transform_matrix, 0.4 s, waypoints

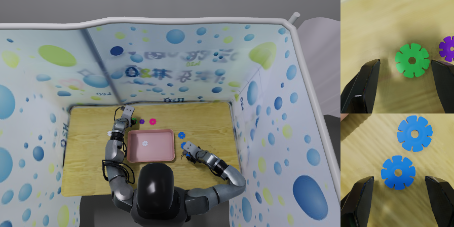R 232 -148 34, 25 33 -91, 79 -61 0, 50. L 413 201 35, 46 -14 -88, -31 -95 -1, 50. Camera 44 -23 1134, 36 0 -93, 4 -100 2
right matrix: 0.555 0.794 0.248 0.232 0.721 -0.608 0.332 -0.148 0.414 -0.005 -0.910 0.034; gripper: 0.050
left matrix: 0.832 -0.306 0.463 0.413 -0.273 -0.952 -0.137 0.201 0.482 -0.012 -0.876 0.035; gripper: 0.050

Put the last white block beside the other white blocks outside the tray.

right matrix: 0.556 0.793 0.249 0.232 0.720 -0.610 0.332 -0.148 0.415 -0.005 -0.910 0.034
left matrix: 0.708 -0.582 0.399 0.293 -0.511 -0.813 -0.279 0.121 0.487 -0.006 -0.873 0.067; gripper: 0.041
